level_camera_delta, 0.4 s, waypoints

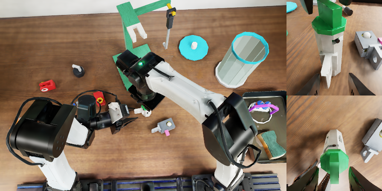R 1 771 275, 0 100 0, 75 0 -66, 36. L -48 841 254, 89 34 30, 31 1 -95, 34. Camera 890, -1 93 36, 100 1 0

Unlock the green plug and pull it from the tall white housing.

R502511501500500500499 L513507508500500500499
